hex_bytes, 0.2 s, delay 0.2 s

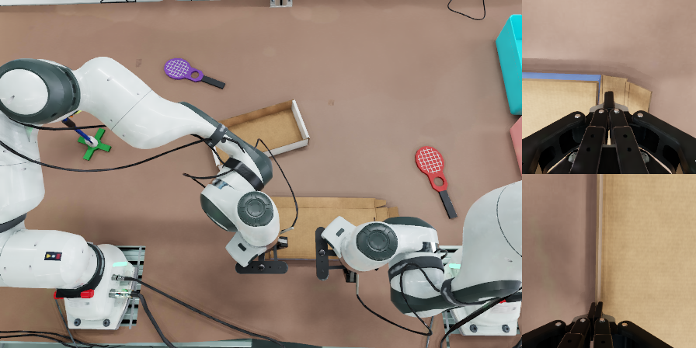R 188 998 91, 0 100 0, 2 0 100, 4. L -31 997 122, 2 100 -10, -100 2 -1, 0. Camera 1036, -4 94 33, 100 4 0

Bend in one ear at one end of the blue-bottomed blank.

800800800800800800FFF70482E77D80089F800FE9
